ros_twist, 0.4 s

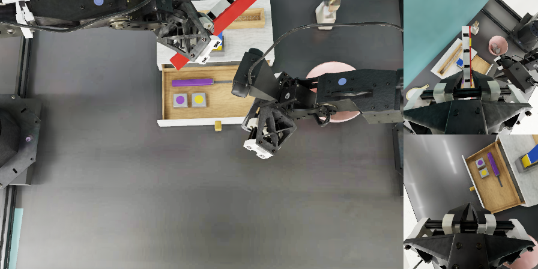R 30 -65 99, 1 51 -86, 92 -34 -19, 0. L 166 18 222, 33 -47 -82, -75 -65 7, 22. Camera -164 -9 804, 23 4 -97, 3 -100 -4

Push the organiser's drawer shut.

right_twist: {linear: {x: -0.004, y: -0.012, z: -0.097}, angular: {x: -0.16, y: -0.33, z: 0.56}}
right_gripper: {position: 0.000}
left_twist: {linear: {x: 0.116, y: 0.009, z: -0.024}, angular: {x: 0.30, y: -0.18, z: -0.59}}
left_gripper: {position: 0.009}
